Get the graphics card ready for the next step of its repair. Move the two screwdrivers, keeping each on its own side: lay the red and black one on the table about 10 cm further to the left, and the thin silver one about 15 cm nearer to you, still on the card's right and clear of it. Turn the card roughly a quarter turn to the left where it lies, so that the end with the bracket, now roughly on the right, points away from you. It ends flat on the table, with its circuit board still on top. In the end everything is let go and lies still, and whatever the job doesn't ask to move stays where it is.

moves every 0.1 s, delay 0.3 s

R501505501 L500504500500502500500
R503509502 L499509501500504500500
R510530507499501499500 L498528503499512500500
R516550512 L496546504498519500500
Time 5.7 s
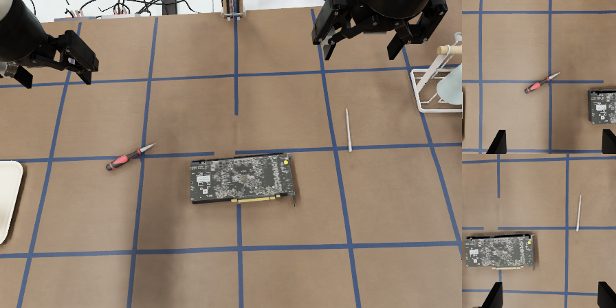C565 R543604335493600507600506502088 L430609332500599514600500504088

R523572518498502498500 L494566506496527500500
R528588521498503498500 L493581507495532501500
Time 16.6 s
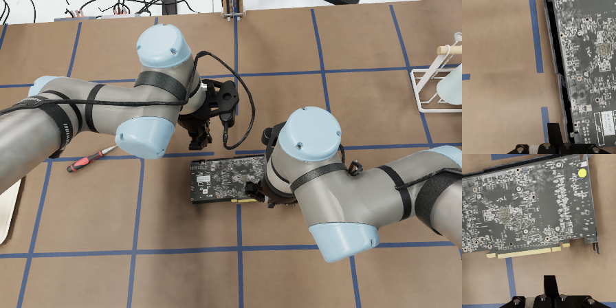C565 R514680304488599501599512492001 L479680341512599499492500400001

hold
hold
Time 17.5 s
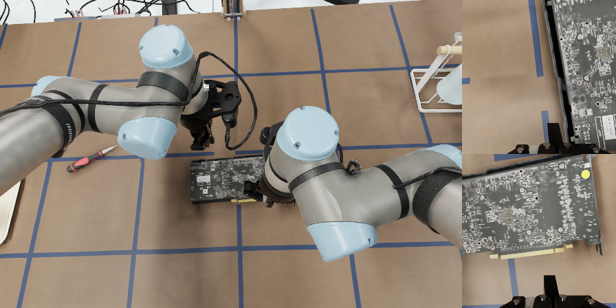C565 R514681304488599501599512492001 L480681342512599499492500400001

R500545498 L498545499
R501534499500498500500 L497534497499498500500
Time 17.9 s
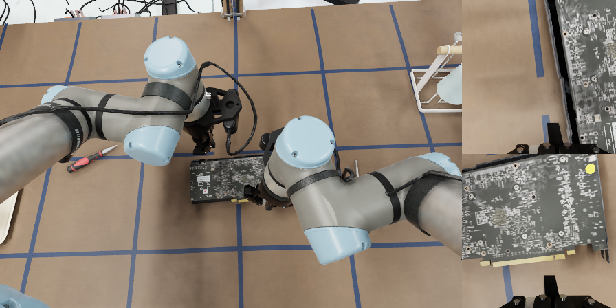C565 R514690304488599501599512492001 L480690341512599499492500400001

R510507507500485500500 L491507489499485500500
R515504513500477500500 L487504482500476500500
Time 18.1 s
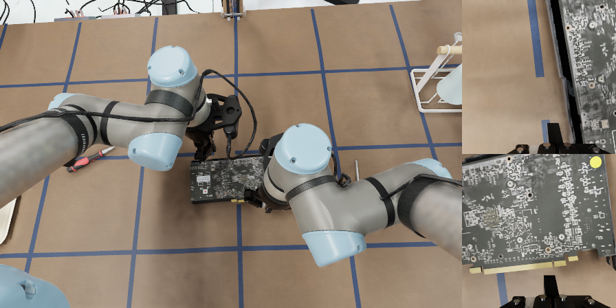C565 R514694304488599501599512493001 L480693341512599499492500400001

R518502518500470500500 L485501477500469500500
R520501525500463500500 L484499470500462500500
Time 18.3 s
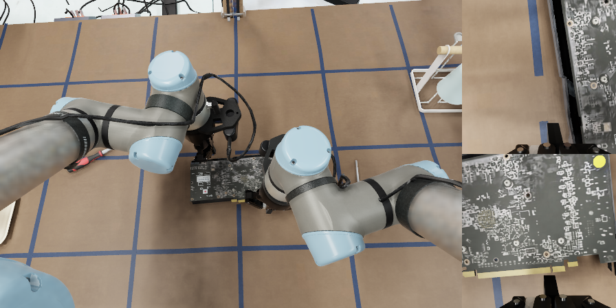C565 R515695305488599500599512499001 L479695340512599499499500400001

R521500529500458500500 L483499465500457501500
R520500534500454500500 L486500461500454501500
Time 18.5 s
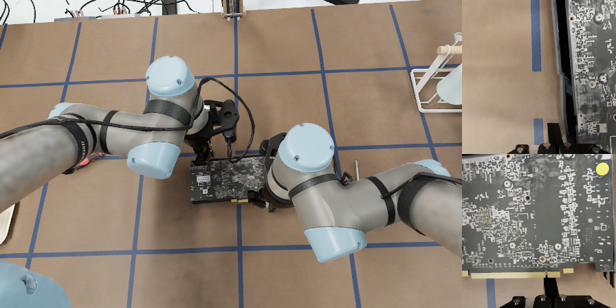C565 R517695306488599499599512507001 L478695338513599501507500400001

R518500537500452500500 L488500458500452501500
R514500539500451500500 L493500456500451500500
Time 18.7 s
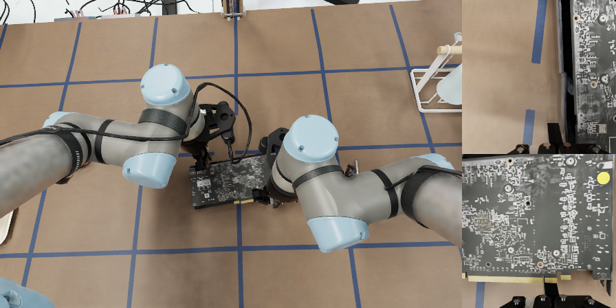C565 R519695310488599497597512523001 L476695335512599503523500403000

R511500541500451500500 L497500455500451500500
R506500542500450500500 L502499456500450500500
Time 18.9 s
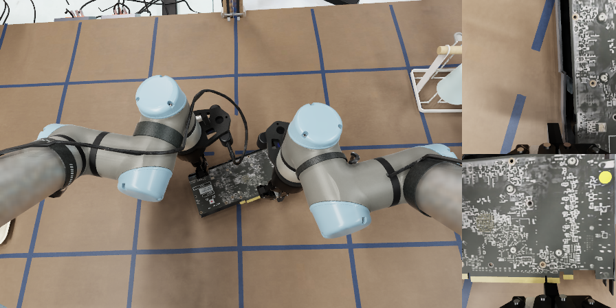C565 R521695314489599495590512542001 L475695330511599505542500409000

R502500542500450500500 L506499456500450500500
R497500542500450500500 L512499458500450500500
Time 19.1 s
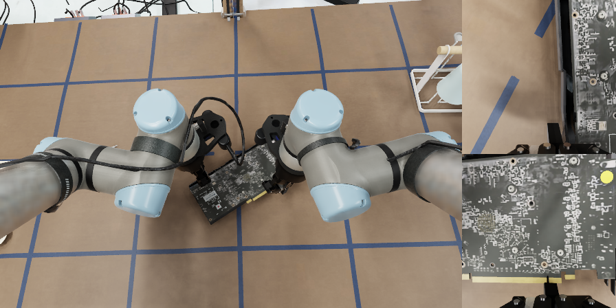C565 R523695319490599493580512559001 L474695325510599507560500420000

R493501542500450500500 L516499459500450500500
R488501540500451499500 L519500461500451500500
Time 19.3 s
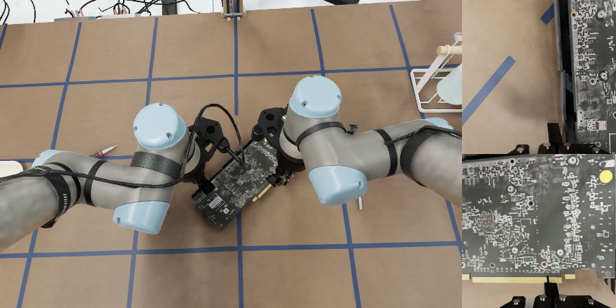C565 R524695325492599491562512578001 L475695318507599509578500438000

R484501538500452499500 L522500463500452500500
R483500532500457499500 L522500469500458500500
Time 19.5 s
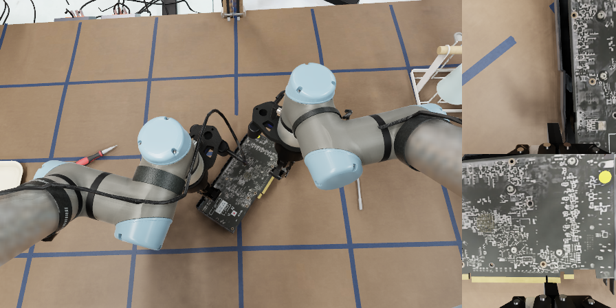C565 R524695329494599490549512587001 L476695315506599510587500451000

R483500527499463500500 L521500474500463500500
R486500519499472500500 L516499482500472500500
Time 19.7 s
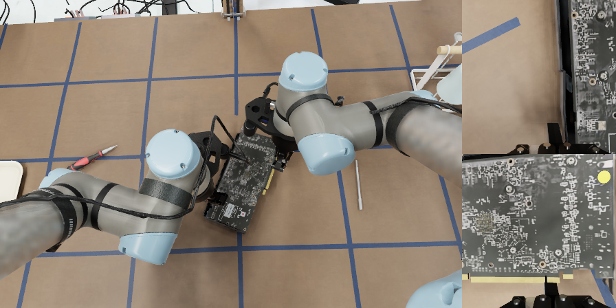C565 R522695334496599489530512595001 L479695310504599511595500470000

R489500513499481500500 L512499487500480500500
R493501508500488500500 L507499492500488500500
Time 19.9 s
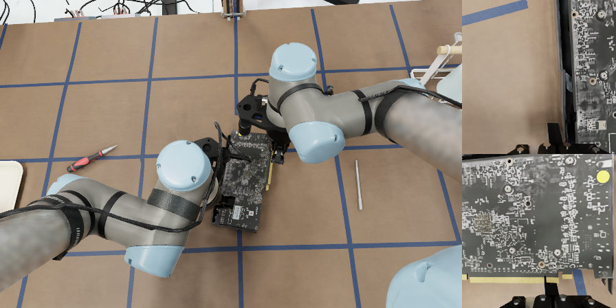C565 R520695338499599489512511599001 L481695306502599512599500487000

R495501504500493500500 L504499496500493500500
R497501501500496500500 L501499498500497500500
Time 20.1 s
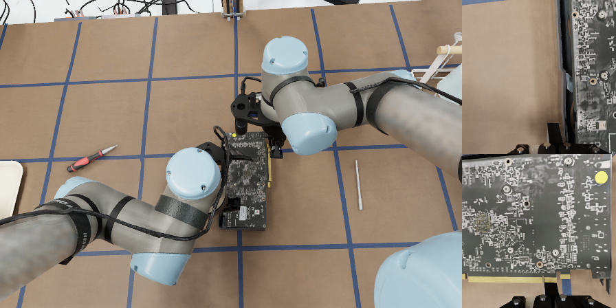C565 R519695340500599488501512599001 L483695304500599512600500499000

R498500500
hold
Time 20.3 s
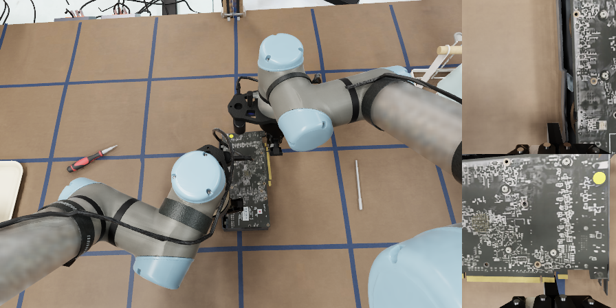C565 R518695341500599488497512599001 L484695303500599512600500503000

hold
hold
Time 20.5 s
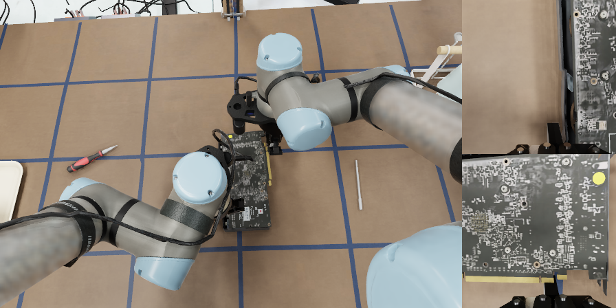C565 R518695341500599488496512599001 L484695303500599512600500504000

hold
hold
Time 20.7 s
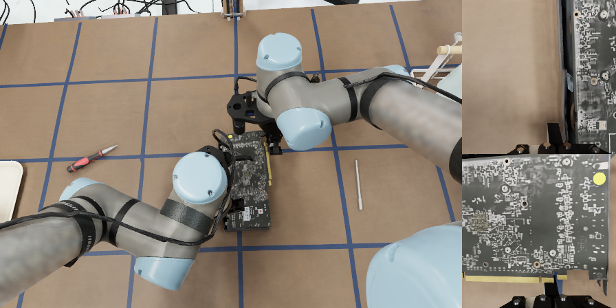C565 R518695341500599488495512599001 L484695303500599512600500504000

hold
R504500500 L496500500
R509499501 L491500499
R516488501 L484489499
R523477501 L478477499
R523456501500501500540 L478457500500500500540
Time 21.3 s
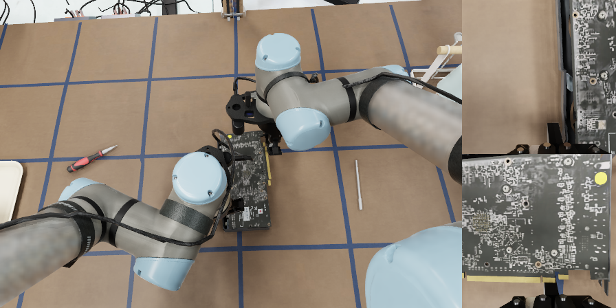C565 R518695341500599488495512599001 L484695303500599512600500504000

R522439501500501500540 L481440500500500500540
R516433501500501500540 L486434500500500500540
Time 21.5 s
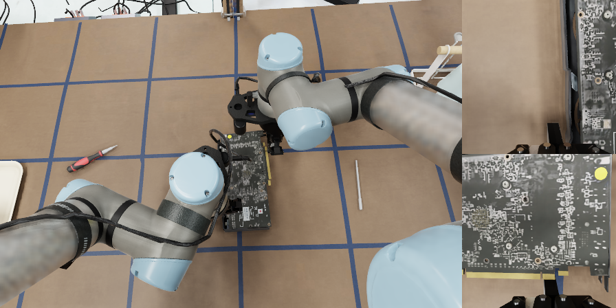C565 R520694341500599488495512599001 L482694303500599512600500504000

R511431501501500500540 L492433501500500500540
R506445501501500500540 L496447500500500500540
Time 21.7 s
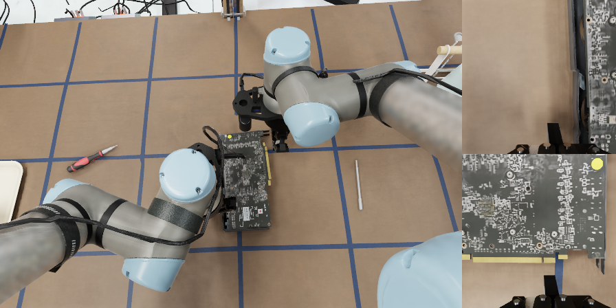C565 R522689341501599487495513599001 L479688303499599511600500504000

R504459501501500500540 L498461500500500500540
R502474501500500500540 L499476500500500500540
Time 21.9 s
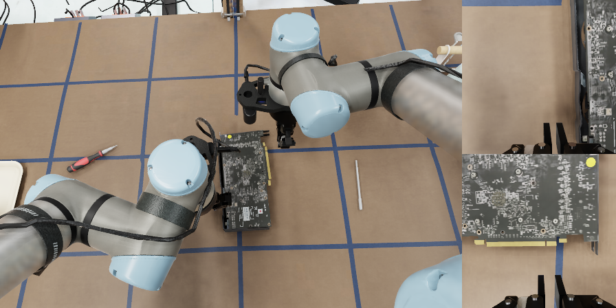C565 R524681341500599487496513599027 L477680303499599512600500504022

R502485501500500500540 L500486501501500500540
R502491501500500500540 L500493501501500500540
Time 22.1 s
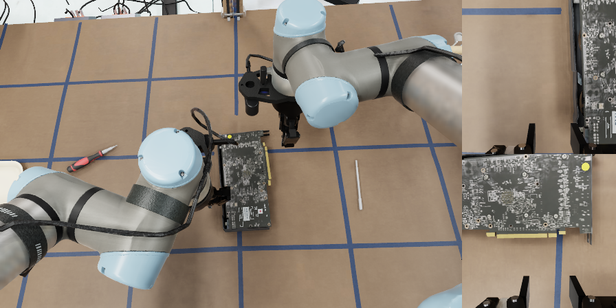C565 R525674341501599488495512599041 L477674303499599511600500504040

R501495501500500500526 L500496501501500500535
R501497501501500500512 L500498501500500500521
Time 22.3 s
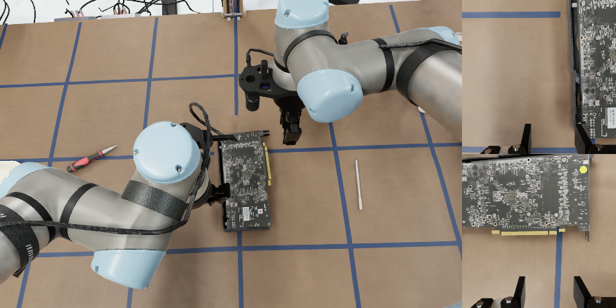C565 R525672341501599488495512599062 L477671303499599511600500504053

R501497501501500500508 L501499501500500500510
R501498501 L501499501500500500506
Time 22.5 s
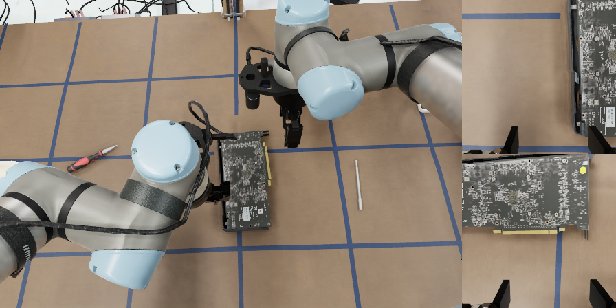C565 R525671341501599487495513599081 L477671303499599512600500504078

hold
hold
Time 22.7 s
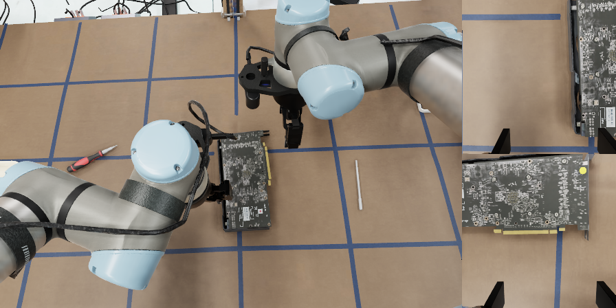C565 R525671341501599487495513599088 L477670303499599512600500504085

hold
hold
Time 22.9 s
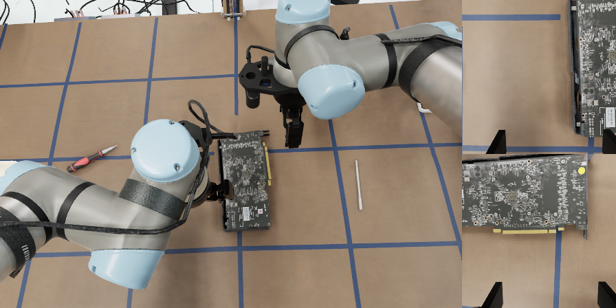C565 R525670342501599488495512599088 L477670303499599512600500504088

hold
hold
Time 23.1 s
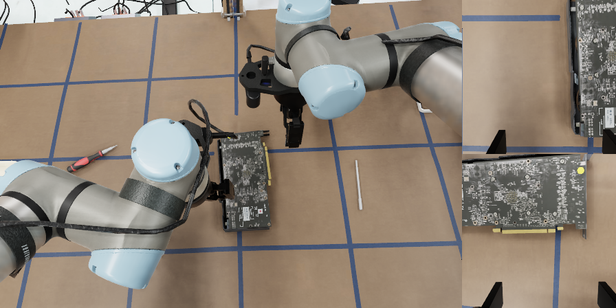C565 R525670342501599488495512599088 L477670303499599512600500504088

hold
hold
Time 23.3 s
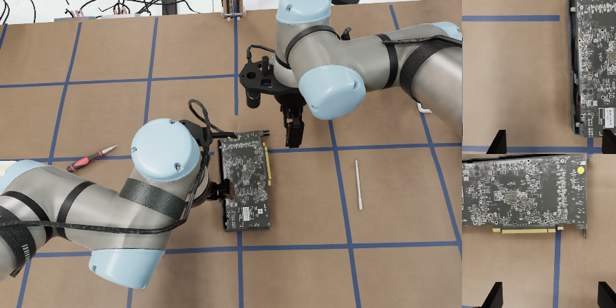C565 R525670342501599488495512599088 L477670303499599512600500504088

hold
hold
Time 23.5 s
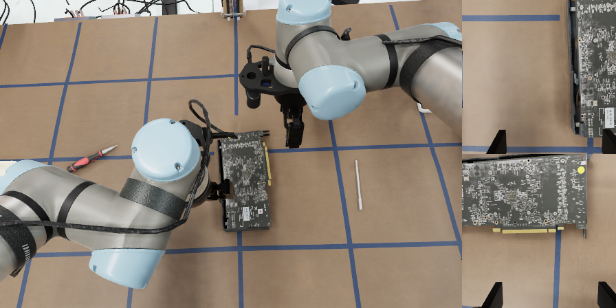C565 R525670342501599488495512599088 L477670303499599512600500504088

hold
hold
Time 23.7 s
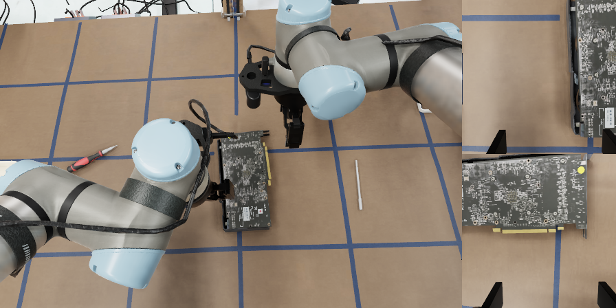C565 R525670342501599488495512599088 L477670303499599512600500504088

hold
hold
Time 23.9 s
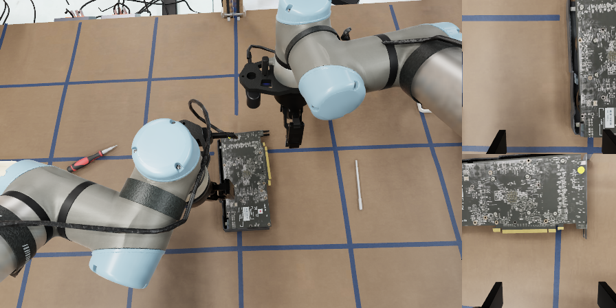C565 R525670342501599488495512599088 L477670303499599512600500504088

hold
hold
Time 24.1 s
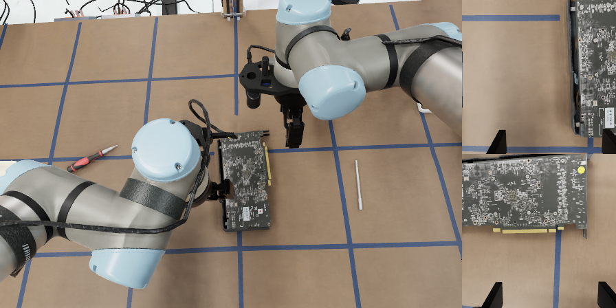C565 R525670342501599488495512599088 L477670303499599512600500504088

done
